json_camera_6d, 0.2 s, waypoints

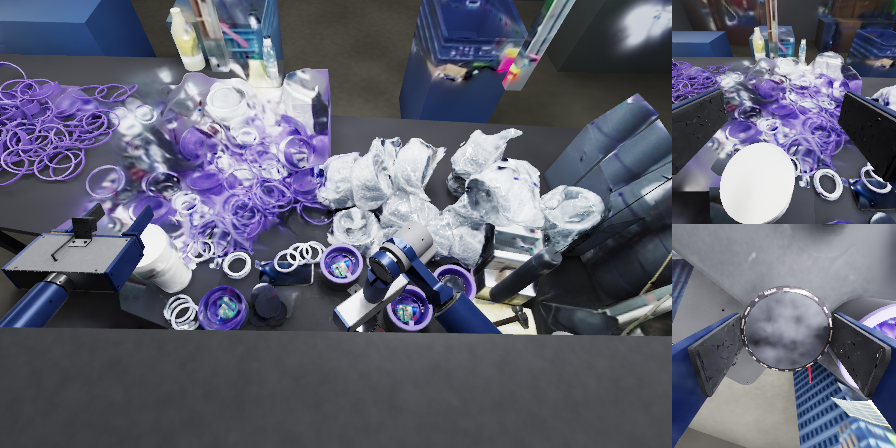R 64 220 751, -3 51 86, 80 -50 32, 66. L -408 -20 612, 1 -62 79, 100 4 1, 86. Base. Head 0 60. Camera 876, 3 -51 -86
{"right": {"position": [0.064, 0.220, 0.751], "rotation": [-0.596, -0.701, 0.392, 0.802, -0.501, 0.325], "gripper": 0.066}, "left": {"position": [-0.408, -0.020, 0.612], "rotation": [0.037, -0.784, -0.619, 0.999, 0.037, 0.014], "gripper": 0.086}, "base": [0.000, 0.000, 0.000], "head": [0.000, 1.048]}

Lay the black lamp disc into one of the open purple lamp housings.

{"right": {"position": [0.081, 0.216, 0.757], "rotation": [-0.606, -0.691, 0.394, 0.794, -0.503, 0.342], "gripper": 0.055}, "left": {"position": [-0.408, -0.021, 0.612], "rotation": [0.038, -0.784, -0.619, 0.999, 0.037, 0.014], "gripper": 0.086}, "base": [0.000, 0.000, 0.001], "head": [0.000, 1.048]}
